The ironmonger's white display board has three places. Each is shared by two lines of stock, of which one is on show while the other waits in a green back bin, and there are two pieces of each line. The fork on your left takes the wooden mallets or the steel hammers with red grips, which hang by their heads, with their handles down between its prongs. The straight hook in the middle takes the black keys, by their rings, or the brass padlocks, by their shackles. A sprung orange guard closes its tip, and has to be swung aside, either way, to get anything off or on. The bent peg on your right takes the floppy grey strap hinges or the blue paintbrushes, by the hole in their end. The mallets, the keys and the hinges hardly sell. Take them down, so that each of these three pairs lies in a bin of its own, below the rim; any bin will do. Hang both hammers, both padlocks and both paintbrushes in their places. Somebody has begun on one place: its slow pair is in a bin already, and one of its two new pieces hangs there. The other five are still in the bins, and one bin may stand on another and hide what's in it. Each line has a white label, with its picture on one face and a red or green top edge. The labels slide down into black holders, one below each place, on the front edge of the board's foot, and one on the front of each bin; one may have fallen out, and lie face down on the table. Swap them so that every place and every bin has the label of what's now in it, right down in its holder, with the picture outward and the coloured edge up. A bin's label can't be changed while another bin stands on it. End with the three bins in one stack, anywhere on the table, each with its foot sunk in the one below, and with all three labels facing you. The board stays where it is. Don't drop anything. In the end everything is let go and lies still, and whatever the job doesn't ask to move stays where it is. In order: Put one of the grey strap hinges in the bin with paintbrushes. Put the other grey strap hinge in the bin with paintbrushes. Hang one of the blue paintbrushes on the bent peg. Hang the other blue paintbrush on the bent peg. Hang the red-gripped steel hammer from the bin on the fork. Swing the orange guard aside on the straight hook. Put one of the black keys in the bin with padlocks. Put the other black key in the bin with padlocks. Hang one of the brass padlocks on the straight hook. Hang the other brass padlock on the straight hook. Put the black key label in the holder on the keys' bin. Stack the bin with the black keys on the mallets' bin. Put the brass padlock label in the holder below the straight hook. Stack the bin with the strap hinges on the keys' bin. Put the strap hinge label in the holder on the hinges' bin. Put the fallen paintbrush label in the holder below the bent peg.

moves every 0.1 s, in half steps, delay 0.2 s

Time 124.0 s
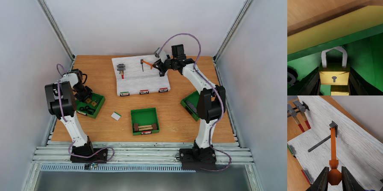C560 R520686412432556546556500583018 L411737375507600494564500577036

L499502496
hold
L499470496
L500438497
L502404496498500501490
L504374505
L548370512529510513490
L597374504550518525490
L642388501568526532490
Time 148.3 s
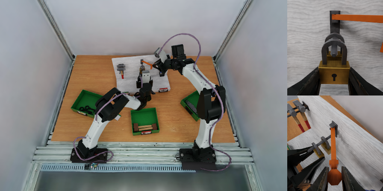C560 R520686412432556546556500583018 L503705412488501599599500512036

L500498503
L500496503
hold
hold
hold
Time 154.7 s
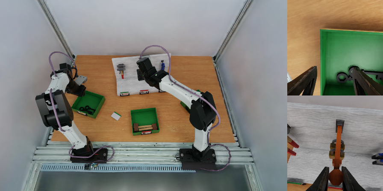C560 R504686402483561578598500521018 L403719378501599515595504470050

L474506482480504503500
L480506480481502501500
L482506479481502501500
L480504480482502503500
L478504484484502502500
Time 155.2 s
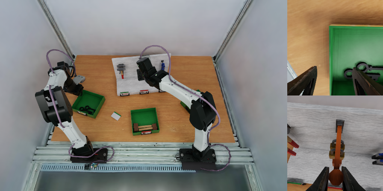C560 R504686402483561578598500521018 L399719378500600508595502467050

L483504483484502502500
L487504479486500501500
L493502480488500501500
L496502481490500500500
L496502481490500500500
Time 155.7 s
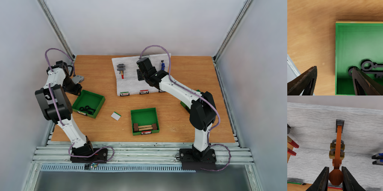C560 R504686402483561578598500521018 L396720378500600504594502466050

L496502481490500500500
L497502485491498501500
L497502490493498500500
L499502496
hold
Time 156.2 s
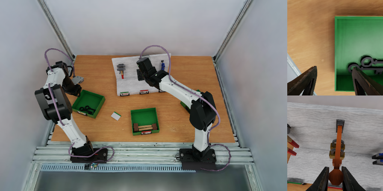C560 R504686402483561577598500522018 L396720376499600500594501466050

hold
hold
hold
hold
R500502500500500500540
R500502500500500500540
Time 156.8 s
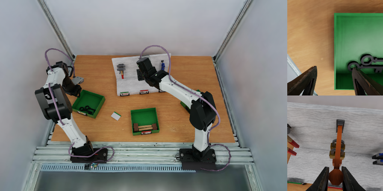C560 R504686402483561577598500522018 L396720376499600499594500466050

R500502500500500500540
R500502500500500500518
R501502502500500500513
hold
hold
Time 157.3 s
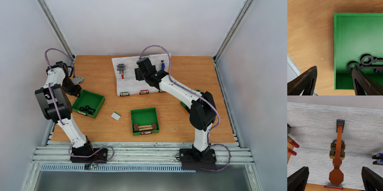C560 R504686402483561577598500522074 L396720376499600499594500466050

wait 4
R504488485
R508478470
R513464453
R516446441
R520490436508508504500
R522546435515518507500
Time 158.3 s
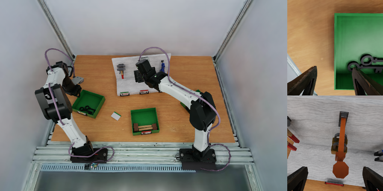C560 R503689398483563576597499523075 L396720376499600499594500467050

R521612448515522504500
R510636470517524507500
R503604498521522512500
R498582514523520515500
R494554519521516515500
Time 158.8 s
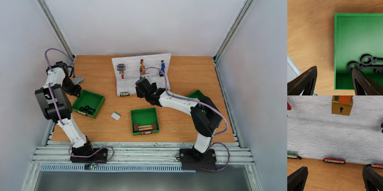C560 R506709384487564576598495520075 L396720376499600499594500467050

R494536519519514513500
R495518516517512513500
R498510514514510509500
R500500510512508506500
R503492508510508503500
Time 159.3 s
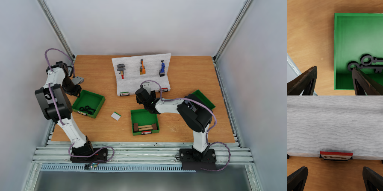C560 R506724385489560579599498515075 L396720376499600499594500467050

R505488506508508501500
R506488505506508501500
R508490504506506501500
R508492504504506499500
R507492502504506499500
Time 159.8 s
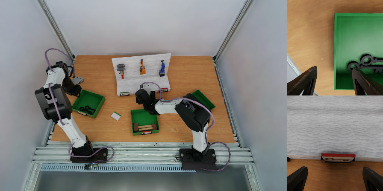C560 R505725385488557581599500514075 L396720376499600499594500467050

R504494502
R503496500
hold
hold
hold
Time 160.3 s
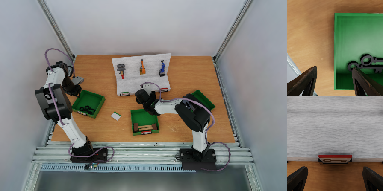C560 R506724386491556583599500511075 L396720376499600499594500467050

hold
R498506514
R496512528
R495520538
R491522546
R489510550
R485500551504496505500
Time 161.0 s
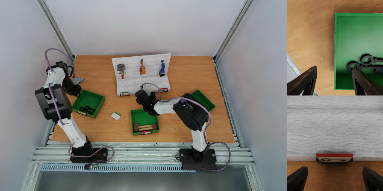C560 R507728387492557582599498511075 L396720376499600499594500467050

R482492540504494505500
R484490529504494505500
R484488522501494504500
R484486519501494504500
R486486518501494504500
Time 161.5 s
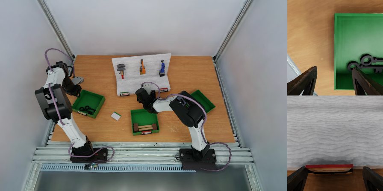C560 R507731391494556582600498509075 L396720376499600499594500467050

R486488518501494504500
R488490514
R491496509
R496500501
hold
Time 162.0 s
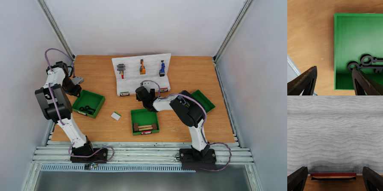C560 R506729393491555583599500511075 L396720376499600499594500467050

hold
hold
hold
R503500500502500499460
R503500500500500500460
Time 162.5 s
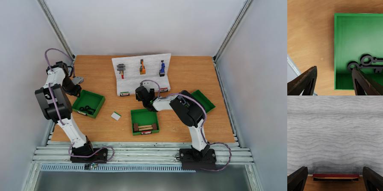C560 R505729393490556582599500512075 L396720376499600499594500467050

R503500500500500500460
R502502499500500500460
R502500499500500500460
R502500499500500500460
hold
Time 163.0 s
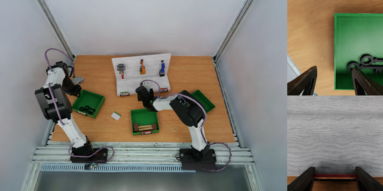C560 R505729394490556582599500512055 L396720376499600499594500467050

hold
R505490496498500497490
R507480493496500495490
R506462495
R503442498499502498490
R502442499
R500446500501502502490
R500456500
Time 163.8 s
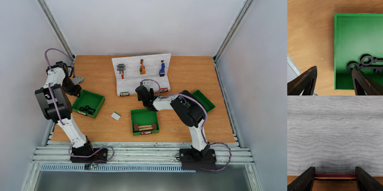C560 R505728393490557582599499512055 L396720376499600499594500467050

R500466500
R500468500
R500468500
R500468500
R500470500
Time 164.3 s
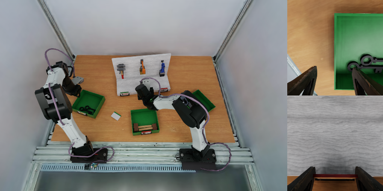C560 R505726393490557582599499512055 L396720376499600499594500467050

R500474503
R500486503
hold
R501504502
R501504502
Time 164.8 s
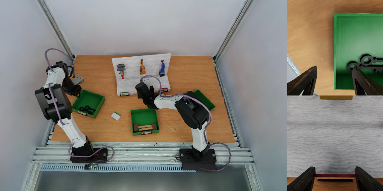C560 R505721394490556582599500512055 L396720376499600499594500467050

R501504502
R501504502
R501504502
R501504502
R500504500
R500504500
R498504501
R500504500 L499524508506500501478
R498504501 L497548517508500501478
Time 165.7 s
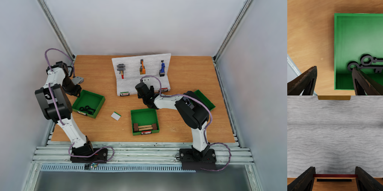C560 R506721394491556582599500511055 L396720376499600499594500467050

R498504501 L499562513506500501485
R500504500 L503570498
R498504501 L504560492496500498500
R500504500 L506548488
R500504500 L505532489496500498500
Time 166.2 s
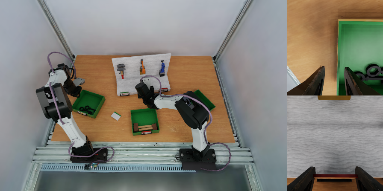C560 R506721394491556582599500511055 L395727378499600502594502467029

R500504500 L507524485
R499504498 L507518485
R499506498 L508516484
R500506500 L508516484494500499500
R500504500 L507516483494500499500
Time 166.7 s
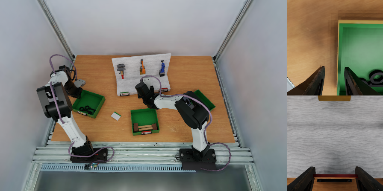C560 R505721394491556582599500511055 L395730378499600502594502467029

L507514483494500499500
L507514483494500499500
L507512485
L504506492
hold
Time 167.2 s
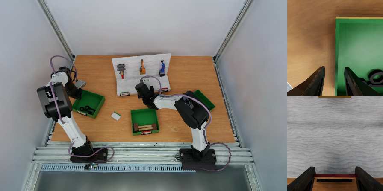C560 R505722394491556582599500511055 L396731376500600500594500467029

hold
hold
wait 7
R529488496 L498496501500500500472
R557478493 L498498501500500500472
R578470488 L498496501500500500485
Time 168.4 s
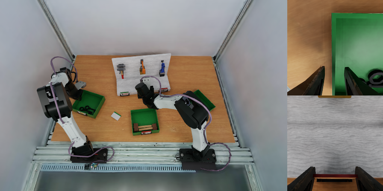C560 R505722394491556582599500511055 L396732376500600500594500467022

R594460483
R589452480501494502490 L500496503
R583458474500490500490 L500498503
R557476476499488498490 L500498503
R555482470499488498490 L501488502
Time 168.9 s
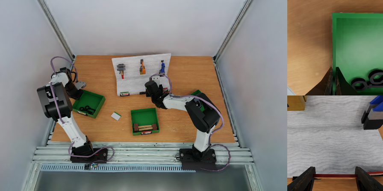C560 R521716394495556583600500506055 L396732376500600500594500467003

R557488463496488498490 L503480500
R574486456495488496490 L503470500500500497498
R561482465496490498490 L503470500
R558482460496488498490 L522458496
R555494450494486495490 L544450493500498497498
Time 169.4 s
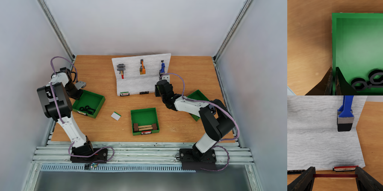C560 R535709391495554584600501506055 L396732376500600500594500467003

R569502438490486493490 L559442486
R557504446491488494490 L555442487502496496498
R552500442492488496490 L562440480502492496498
R546506434489486495490 L569446469499488496498
R557512422488486494490 L582452460498488494498
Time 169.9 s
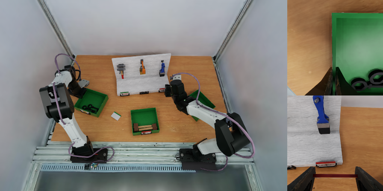C560 R547701386494552585600501506055 L403728377499600500594501466003

R546512434489488495490 L573460461495490494498
R536514427489488495490 L572460460495490494498
R527522418485486493490 L572460463497486492498
R534526404485486493490 L579458460497486492498
R528526420485488493490 L569460462498488494498
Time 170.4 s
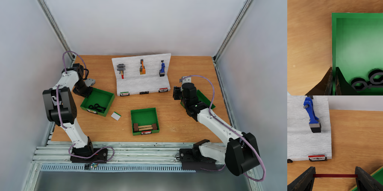C560 R557695377494550586600502506055 L415722374498600501595502469003

R516530414486488495490 L572460463498488494498
R503542409483488493490 L572462460497486492498
R500546391481488494490 L580462457497484492498
R499540410484490495490 L565466460497486492498
R498544420484496495490 L571464458497486492498
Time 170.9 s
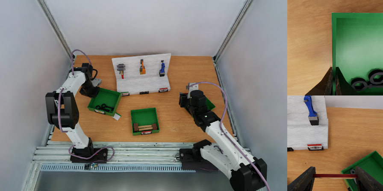C560 R563692363492550586600501509055 L427717370499600501597502474003

R496556426481500494490 L573464457497484492498
R491562420480500493490 L583464454497482492498
R496554426483502493490 L594462452497484492498
R505548439485506493490 L594462452499482491498
R509548451487508492490 L587462454499480491498
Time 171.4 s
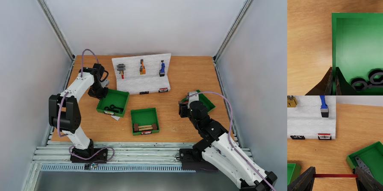C560 R559690349486550585599502515055 L442714366499600501598501478003

R509548461486508491490 L587462456501476492498
R508540467490508493490 L590460457501476492498
R510534473491508494490 L591458461503476490498
R510528480494506495490 L591458461503476490498
R513524488495506494490 L591458466505474489498
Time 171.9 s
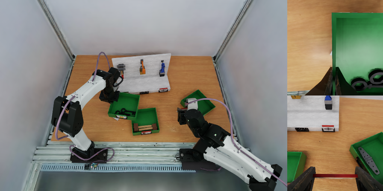C560 R557693341486553584599503515055 L458712357498600498599502484003

R512522493495504494490 L590462467506472488498
R510520493495502494490 L590472464505472489498
R507520493495500494490 L589480460505472489498
R505520494495500494490 L589486462505472489498
R505518494496500495490 L581494466505472489498
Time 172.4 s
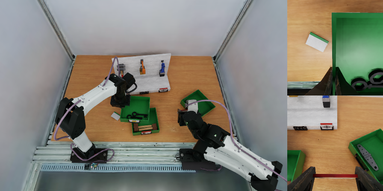C560 R558694340488554584599503512055 L474709349499600500600501494003

R504516495 L570500474505472489498
R503514498 L559504482505474489498
R502512499 L548502495505478489498
R500508500 L536512501503484490498
R500504500 L526518506504488492498
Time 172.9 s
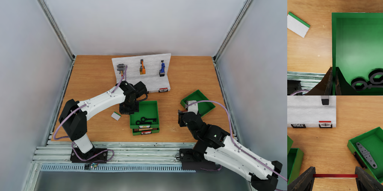C560 R558695339489555583599501512055 L485710339499600500600501505003

L522522506504492492498
L521524505502494493498
L519516506502498493498
L520516507504498492498
L519516509504500492498
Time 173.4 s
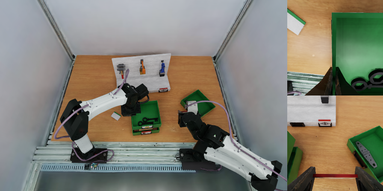C560 R558696339490555583599501512055 L487713339499600500599501511003

L516520508502500493498
L516516508502500493498
L517512510502500493498
L516506508504500492498
L516504508502500493498
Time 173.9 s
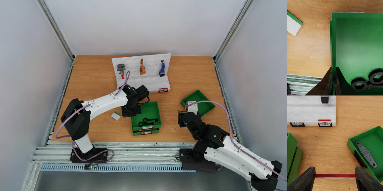C560 R558696339490555583599501512055 L487716339499600500599501512003

L515502507502500493498
L515500507502500493498
L515500507502500493498
L511500505501500494498
L508500501
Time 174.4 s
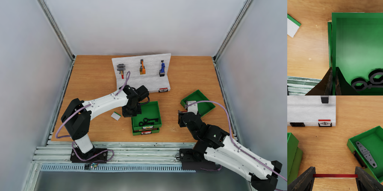C560 R558696339490555583599501512055 L488716339501600501599499512003

L504500499
hold
hold
hold
hold
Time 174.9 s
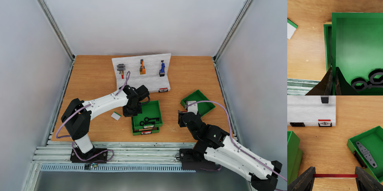C560 R558696339490555583599501512055 L489716340502600502599497512003

hold
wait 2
L494504499
L489510498
L486510491
L485508486
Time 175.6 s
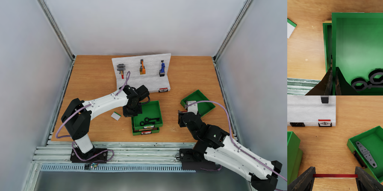C560 R558696339490555583599501512055 L489717340503600501599497512003

L489500488
L492490489504500495498
L489490485
L487490482
L488490484
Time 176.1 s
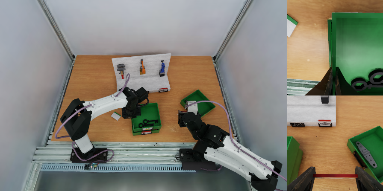C560 R558696339490555583599501512055 L488719338502600501599498511003

L491488487
L493488490
L491488491
L491488491
L491488491
L494488492
L496490495
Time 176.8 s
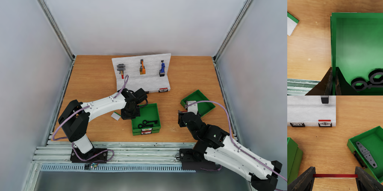C560 R558696339490555583599501512055 L487720337502600501599497511003

L499492498
hold
hold
hold
L500506500498500501498
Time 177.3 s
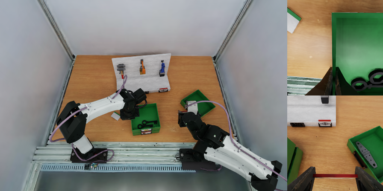C560 R558696339490555583599501512055 L486718336503600501599497512003

L500512500498500504498
L500512500
L499518498496500505498
L497522500495500506498
L497522500495500506498
L499522498495500506498
L498522497495500506498
L498522497495500506498
L497522500495500506498
L499522498495500506498
L499520498496500505498
L499512498
hold
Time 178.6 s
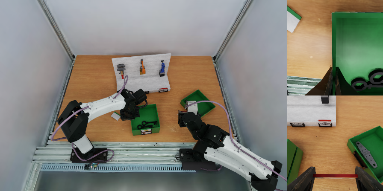C560 R558696339489555583599501512055 L486720336501600499599499512003

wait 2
L500502500500502500540
L500502500500502500540
L497502500500502503540
L492502499501500504536
L490502500499500506532
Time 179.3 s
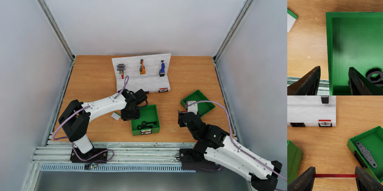C560 R558696339489555583599501512055 L487720336502600499599498512043

L490502500499500506517
L491502501
L494502502
L494502502
L496502501
L496500501
L494480499
